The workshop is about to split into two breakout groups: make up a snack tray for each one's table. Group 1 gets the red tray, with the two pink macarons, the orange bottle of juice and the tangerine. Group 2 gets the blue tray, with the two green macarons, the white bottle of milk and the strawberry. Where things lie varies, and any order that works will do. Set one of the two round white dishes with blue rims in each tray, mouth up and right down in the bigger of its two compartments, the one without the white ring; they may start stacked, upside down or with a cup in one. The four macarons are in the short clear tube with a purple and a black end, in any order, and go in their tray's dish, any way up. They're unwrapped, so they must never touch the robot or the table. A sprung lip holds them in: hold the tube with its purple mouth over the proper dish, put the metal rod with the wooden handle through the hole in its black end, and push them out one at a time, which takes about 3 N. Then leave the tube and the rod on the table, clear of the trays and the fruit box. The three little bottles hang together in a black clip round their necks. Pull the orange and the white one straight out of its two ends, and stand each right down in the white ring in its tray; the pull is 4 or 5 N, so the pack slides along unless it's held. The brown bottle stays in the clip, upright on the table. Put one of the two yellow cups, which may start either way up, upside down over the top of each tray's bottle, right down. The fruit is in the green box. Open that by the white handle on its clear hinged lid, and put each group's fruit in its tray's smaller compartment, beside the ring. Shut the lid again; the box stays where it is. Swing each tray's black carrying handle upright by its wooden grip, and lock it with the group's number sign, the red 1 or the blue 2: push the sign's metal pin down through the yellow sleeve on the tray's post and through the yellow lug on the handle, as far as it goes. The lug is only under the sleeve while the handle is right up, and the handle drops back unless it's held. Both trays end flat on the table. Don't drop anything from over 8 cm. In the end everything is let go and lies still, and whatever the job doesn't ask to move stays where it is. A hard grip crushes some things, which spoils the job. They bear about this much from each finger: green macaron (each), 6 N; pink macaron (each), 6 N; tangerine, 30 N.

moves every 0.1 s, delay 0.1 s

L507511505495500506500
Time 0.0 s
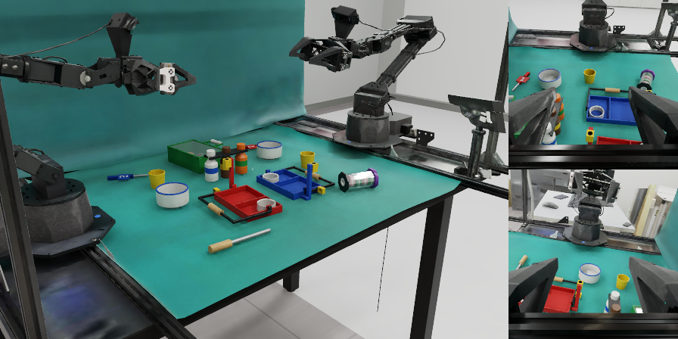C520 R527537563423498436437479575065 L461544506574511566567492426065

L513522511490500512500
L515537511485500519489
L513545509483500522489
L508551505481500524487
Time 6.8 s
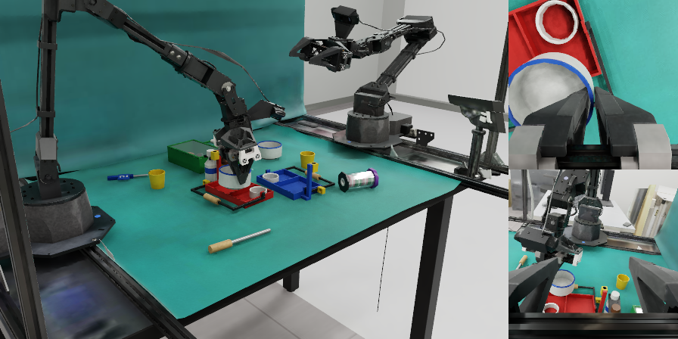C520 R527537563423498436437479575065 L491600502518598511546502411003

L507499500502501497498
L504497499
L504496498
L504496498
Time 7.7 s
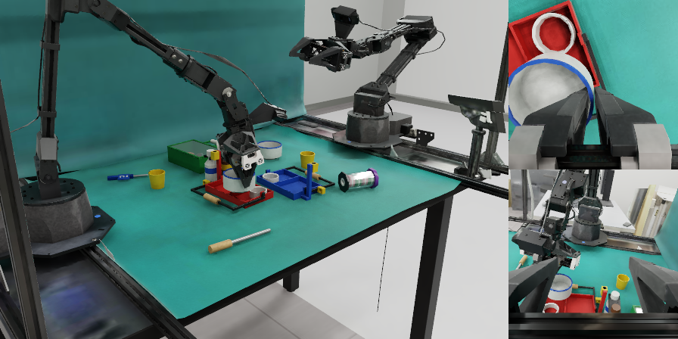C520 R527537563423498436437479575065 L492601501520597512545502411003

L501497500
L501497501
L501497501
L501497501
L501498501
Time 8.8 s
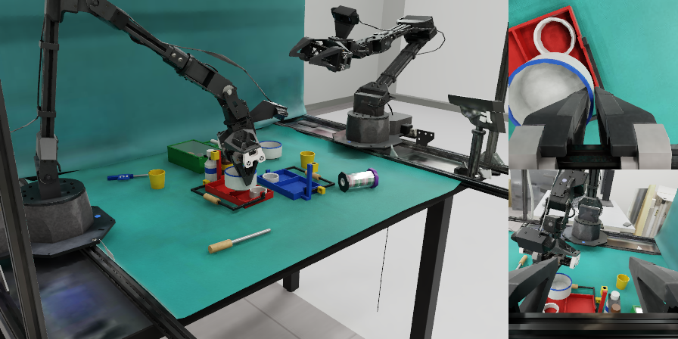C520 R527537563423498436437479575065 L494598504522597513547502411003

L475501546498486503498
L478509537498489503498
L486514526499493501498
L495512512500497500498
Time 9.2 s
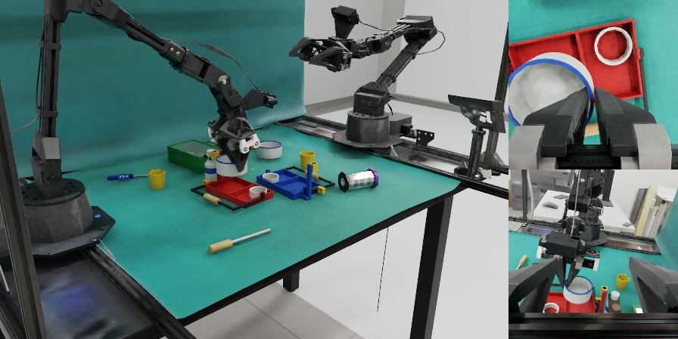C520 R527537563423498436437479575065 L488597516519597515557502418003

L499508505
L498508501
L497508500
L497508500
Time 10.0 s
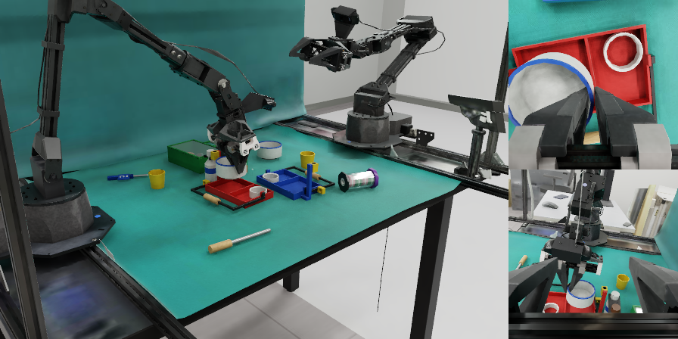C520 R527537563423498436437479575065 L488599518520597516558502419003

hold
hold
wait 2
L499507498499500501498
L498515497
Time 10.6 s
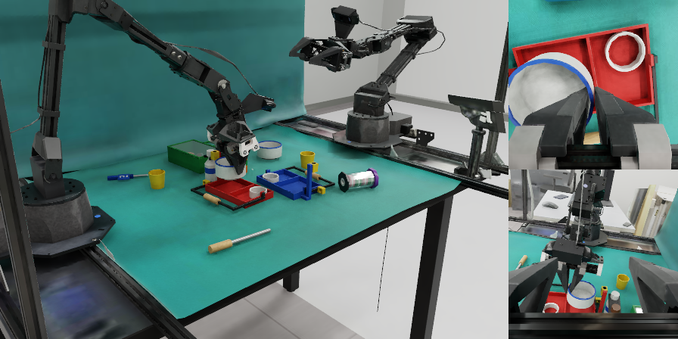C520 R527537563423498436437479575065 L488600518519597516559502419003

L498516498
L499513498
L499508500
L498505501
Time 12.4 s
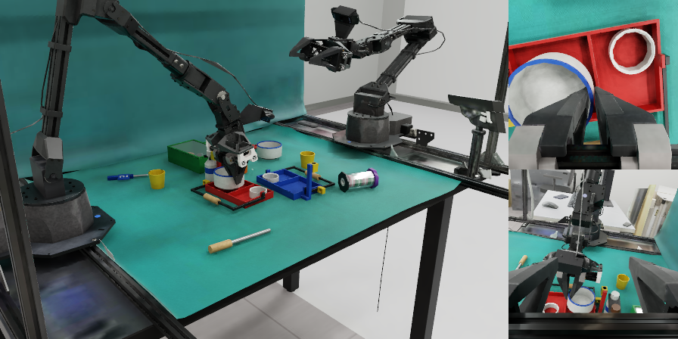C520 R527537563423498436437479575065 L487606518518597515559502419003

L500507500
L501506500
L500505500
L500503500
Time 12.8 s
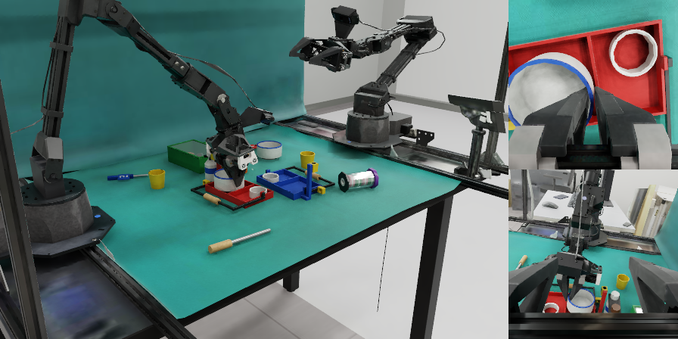C520 R527537563423498436437479575065 L487607518518597515559502419003

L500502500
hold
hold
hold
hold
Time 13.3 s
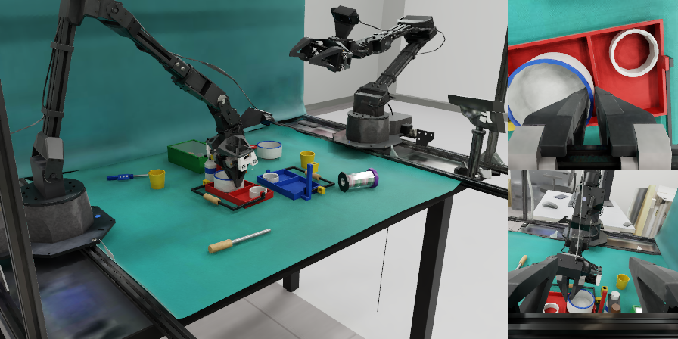C520 R527537563423498436437479575065 L487608518518597515559502419003

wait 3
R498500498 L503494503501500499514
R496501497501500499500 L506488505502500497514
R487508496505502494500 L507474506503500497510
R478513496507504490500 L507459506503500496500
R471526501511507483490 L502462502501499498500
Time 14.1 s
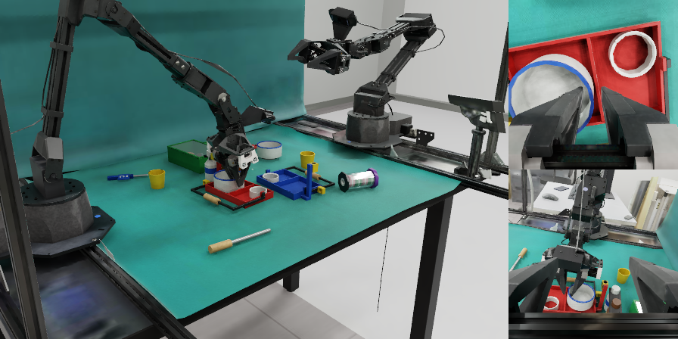C520 R523541562423507437437479575065 L487604519519597516558502419015

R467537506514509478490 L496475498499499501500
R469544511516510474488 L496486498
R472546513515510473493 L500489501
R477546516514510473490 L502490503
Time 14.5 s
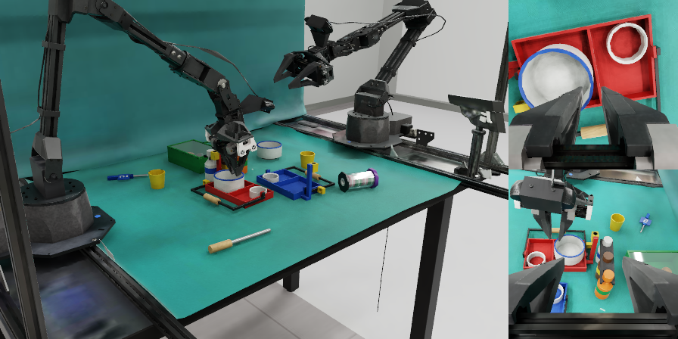C520 R513558565424543451440483578050 L486600517516598513558502419015

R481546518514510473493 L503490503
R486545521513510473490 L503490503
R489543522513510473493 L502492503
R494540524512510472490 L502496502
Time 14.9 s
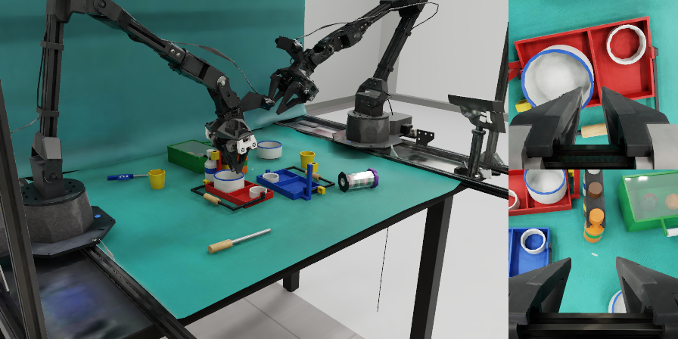C520 R509577572441575470444489582038 L486598518518597515558502419015

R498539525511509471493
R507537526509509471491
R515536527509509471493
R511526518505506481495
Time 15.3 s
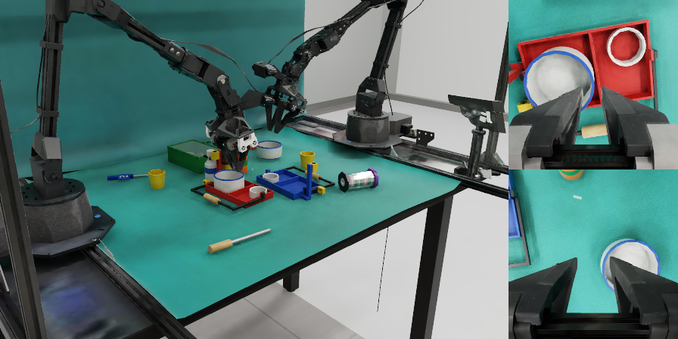C520 R512593582471595487451497587026 L487597518518597515559501419015

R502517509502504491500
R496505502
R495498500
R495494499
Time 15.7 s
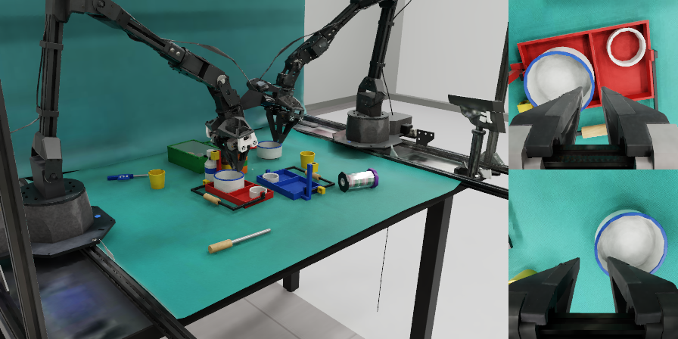C520 R514599585480597490453500589024 L487597518518597515559501419015

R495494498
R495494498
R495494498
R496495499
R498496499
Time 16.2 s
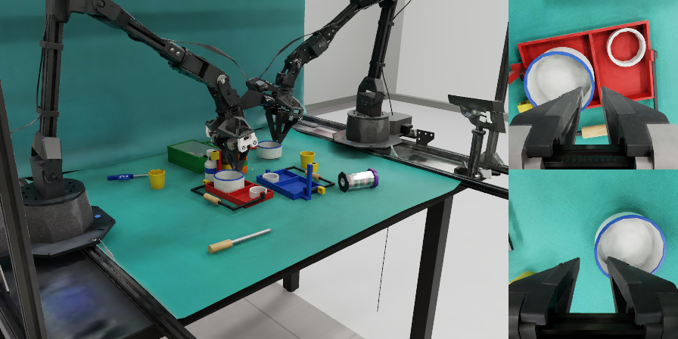C520 R513599584479597490454500589024 L487597518518597515559501419015

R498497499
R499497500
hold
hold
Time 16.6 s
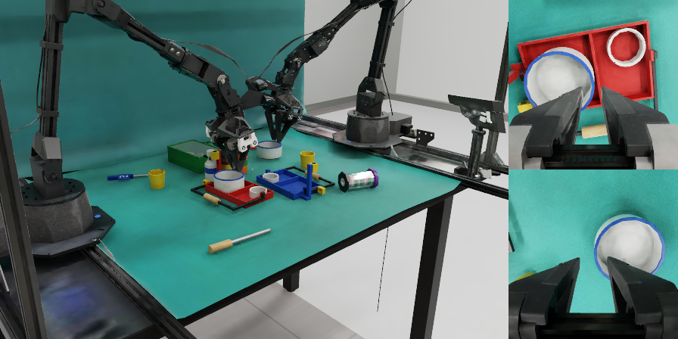C520 R513598584479597489454500589024 L487597518518597515559501419015

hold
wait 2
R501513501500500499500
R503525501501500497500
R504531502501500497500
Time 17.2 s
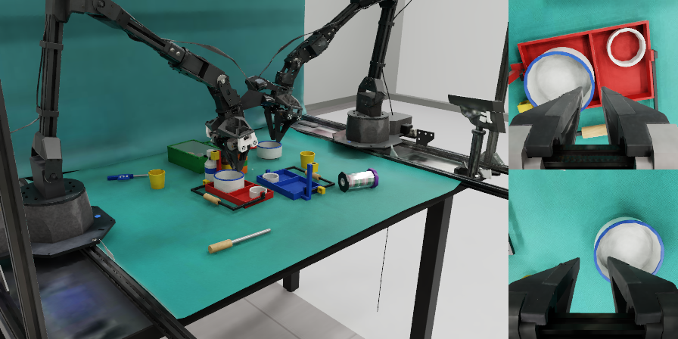C520 R512600584478597489454500589024 L487597518518597515559501419015

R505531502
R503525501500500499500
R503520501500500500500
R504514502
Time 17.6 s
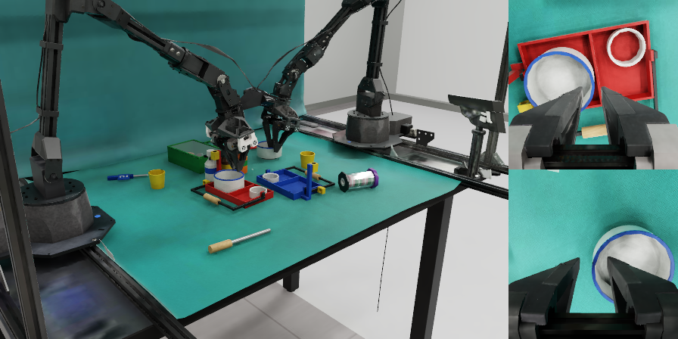C520 R510606584477597488454500589024 L487597518518597515559501419015

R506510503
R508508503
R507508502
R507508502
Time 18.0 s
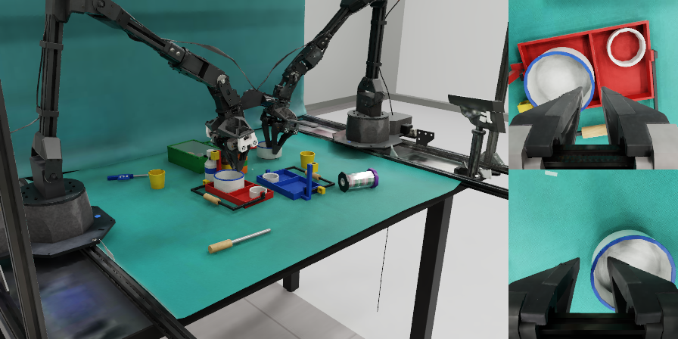C520 R510607584476596488454499589024 L487597518518597515559501419015

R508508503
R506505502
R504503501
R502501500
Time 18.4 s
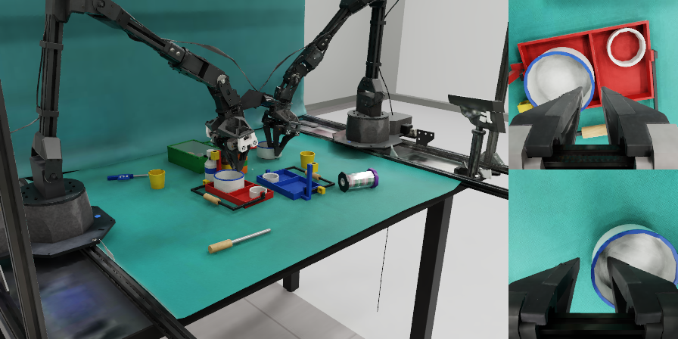C520 R512609584478597489454500589024 L487597518518597515559501419015

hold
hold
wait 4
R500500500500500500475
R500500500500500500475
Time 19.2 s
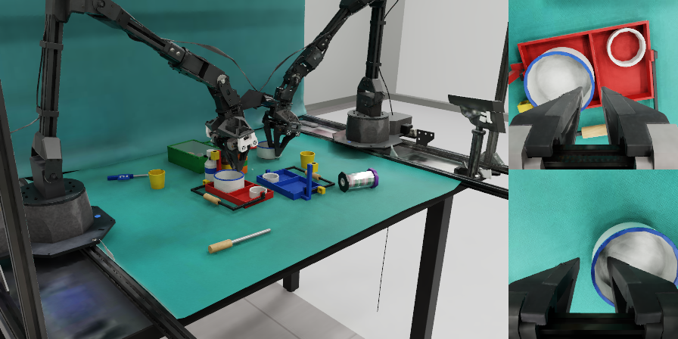C520 R512609584478597489454500589011 L487597518518597515559501419015

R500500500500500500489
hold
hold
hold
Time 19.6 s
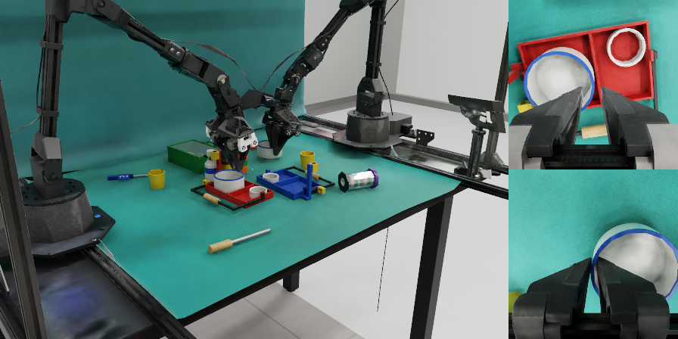C520 R512609584478597489454500589002 L487597518518597515559501419015

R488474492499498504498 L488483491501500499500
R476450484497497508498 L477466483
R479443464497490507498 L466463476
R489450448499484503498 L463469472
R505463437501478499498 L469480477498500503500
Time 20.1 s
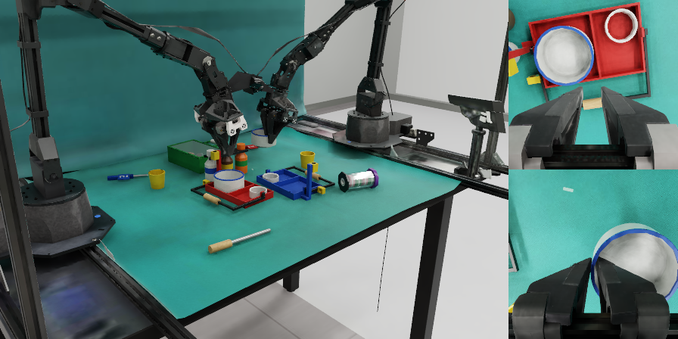C520 R508597578476596486448499585002 L480585513521596517559502419015

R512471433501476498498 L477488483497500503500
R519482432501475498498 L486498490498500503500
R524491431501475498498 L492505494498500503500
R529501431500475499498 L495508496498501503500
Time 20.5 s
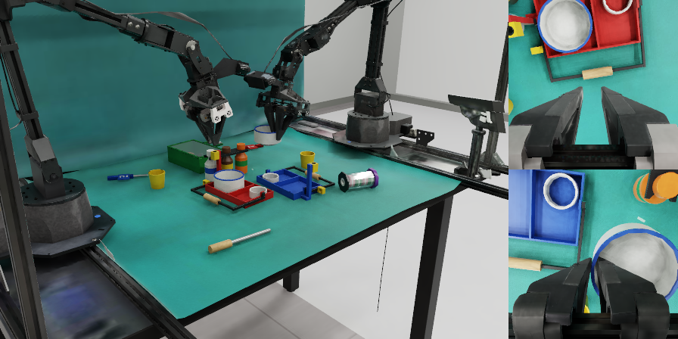C520 R513590556484597483426500567002 L474578509520596517559502419015

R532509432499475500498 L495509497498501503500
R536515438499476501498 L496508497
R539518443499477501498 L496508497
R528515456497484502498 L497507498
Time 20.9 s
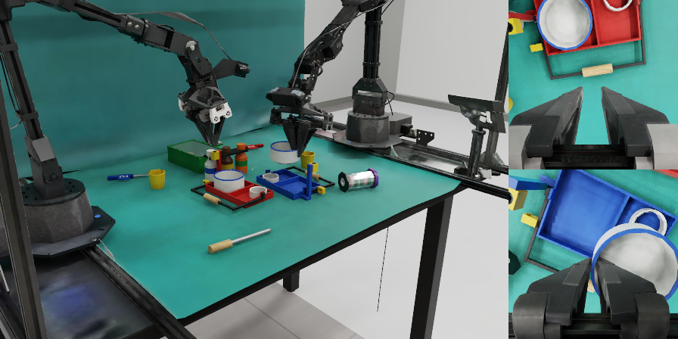C520 R527597532493598482408500539002 L473579508519597516559502419015

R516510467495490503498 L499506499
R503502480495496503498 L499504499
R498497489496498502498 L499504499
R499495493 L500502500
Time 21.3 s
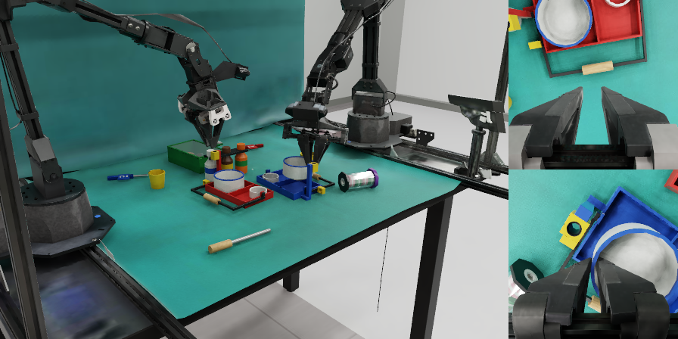C520 R531601525492597478405500531002 L473580508518597515558502419015

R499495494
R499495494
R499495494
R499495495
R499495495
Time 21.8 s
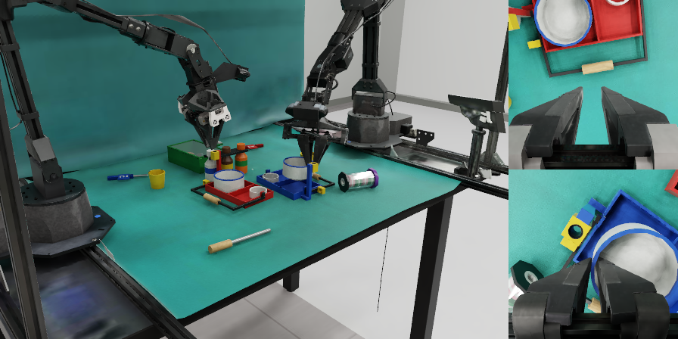C520 R531600524492597477405500530002 L473580508518597515558502419015

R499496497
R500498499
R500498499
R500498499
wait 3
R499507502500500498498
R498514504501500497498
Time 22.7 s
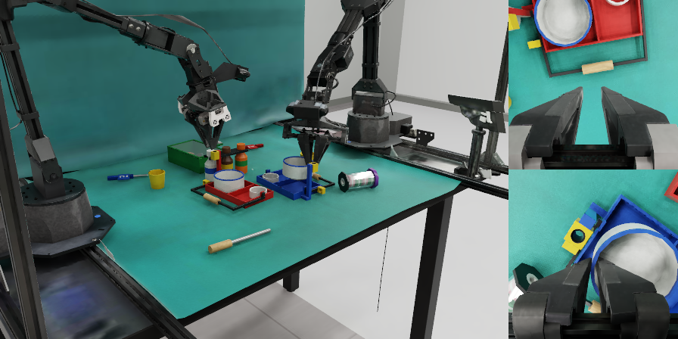C520 R531600523492597476405500530002 L473580508518597515558502419015

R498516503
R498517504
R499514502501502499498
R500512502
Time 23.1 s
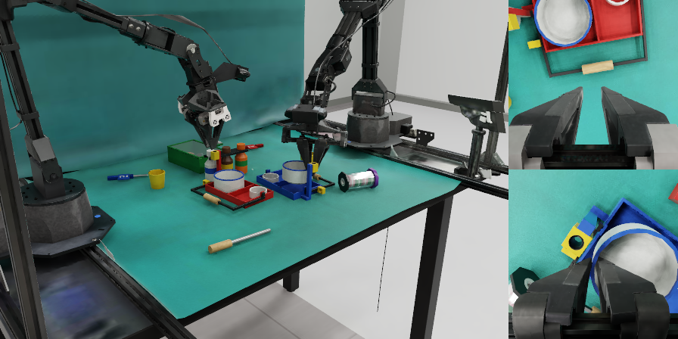C520 R530603522493597475404501529002 L473580508518597515558502419015

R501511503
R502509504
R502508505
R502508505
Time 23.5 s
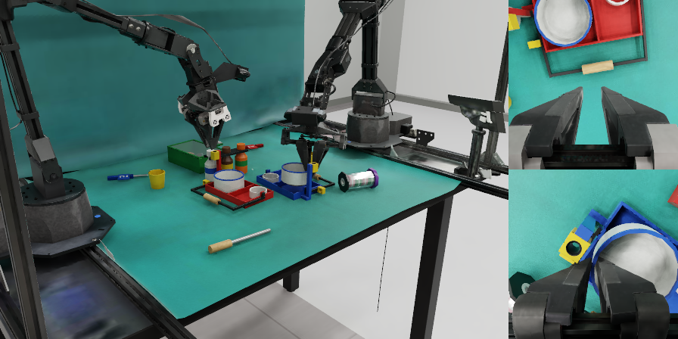C520 R530603522493597475404501530002 L473580508518597515558502419015

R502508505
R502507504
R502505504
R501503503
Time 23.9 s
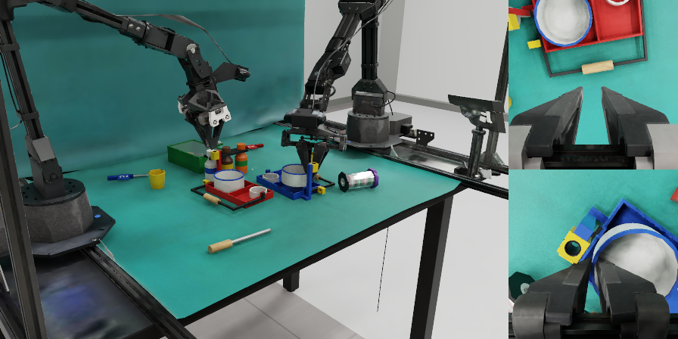C520 R530605523494597476405501530002 L473580508518597515558502419015

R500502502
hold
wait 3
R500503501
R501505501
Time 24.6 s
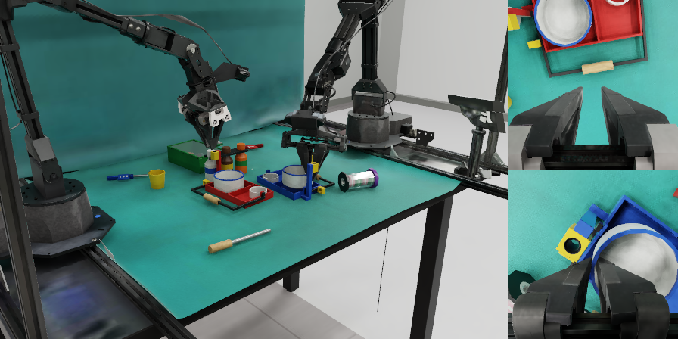C520 R530605523494597477405501530002 L473580508518597515558502419015

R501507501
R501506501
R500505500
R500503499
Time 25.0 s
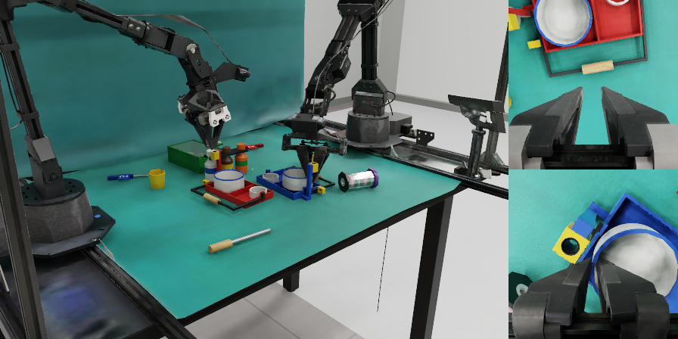C520 R531608523494597477405501531002 L473580508518597515558502419015

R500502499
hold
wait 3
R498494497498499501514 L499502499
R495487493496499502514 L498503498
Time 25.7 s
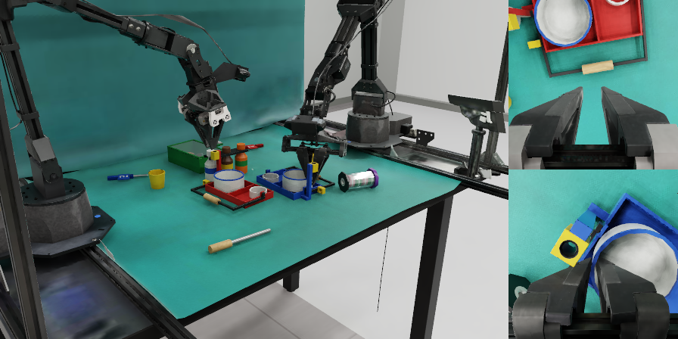C520 R531608523494597477405502530005 L473580508518597515558502419015

R493470490495500503512 L509509488498502497500
R492453487494501503500 L520513476496505494500
R505450493499509496516 L537512460494510487505
R520457500504518489515 L547510449494512482505
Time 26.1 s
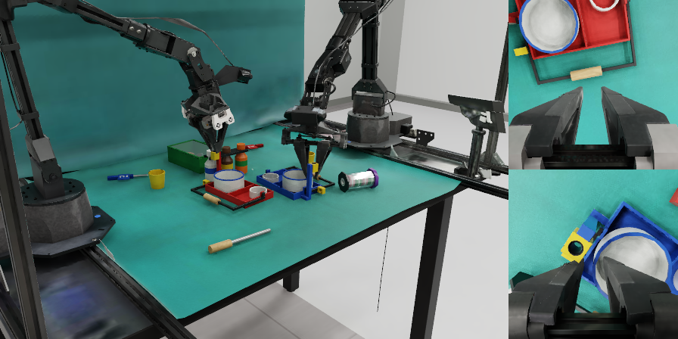C520 R530599522495597475406504534024 L479583502527596511554495416017

R535472506510526483522 L551507443494510480506
R544482506514530480515 L549505440494509479500
R547492508517531481519 L544505437494507479500
R547499510520532483513 L539505435494504479500
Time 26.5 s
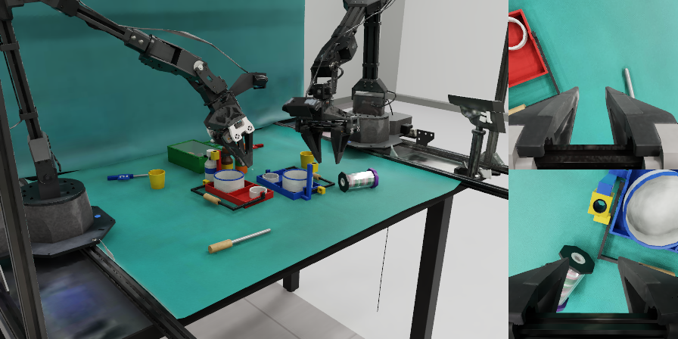C520 R545594527512599491429515569050 L497584482552586501539477411023

R546506512522531485511 L532506434496499479505
R545508512523529488505 L526506434498496479505
R530509506514520493500 L508513444502490485505
R517509499506511497500 L495516459504487490500
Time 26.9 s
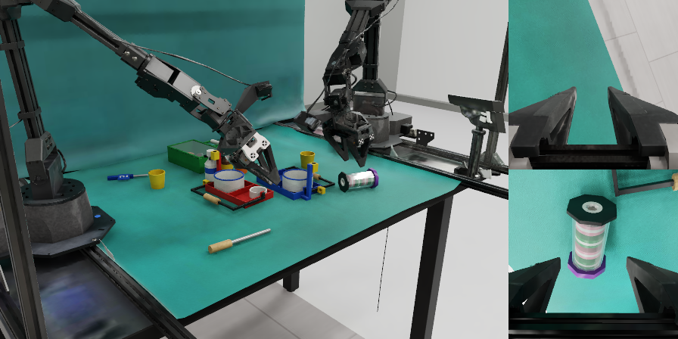C520 R559597531526596508458504591060 L507585462570571500533467412028

R507506498502505499500 L489516477505488496500
R504503501 L470524488509484503500
R503500501 L454531493514480507500
R503500501 L440535498518481513506
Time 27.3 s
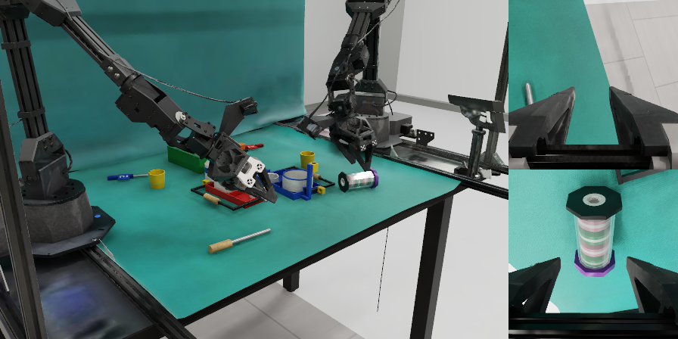C520 R562599531528596508465502594060 L500592453572566522548476416030

R503500501 L433536504521483518506
R503499501 L450530508515487513500
R502499501 L469522507509491507500
L484514505504496503500
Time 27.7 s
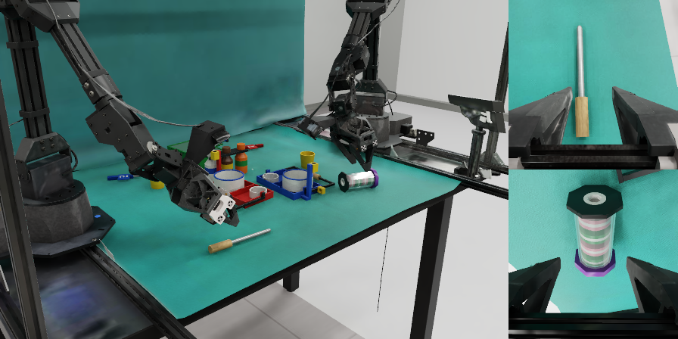C520 R562599531528596509465502594060 L485600453558569544562498421035

L490508504502498502500
L493505502
L494505502
L495505502
